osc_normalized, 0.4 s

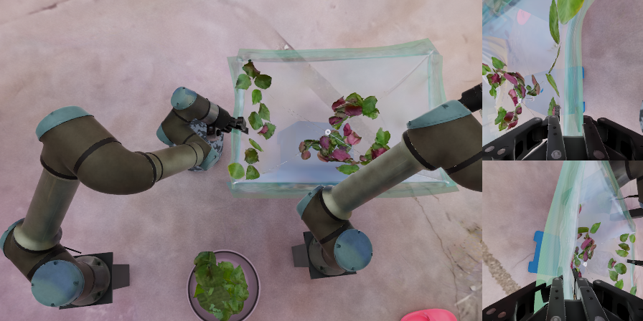R 418 -819 547, -9 58 -81, -3 81 59, 16. L 479 -154 406, -12 -68 -73, 15 71 -69, 26. Camera 1 -8 1581, 29 -10 -95, -11 -99 8

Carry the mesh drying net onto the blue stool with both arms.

[0.000, -0.002, -0.024, 0.000, 0.000, 0.000, 1.00, 0.001, 0.001, -0.027, 0.000, 0.000, 0.000, 1.00]
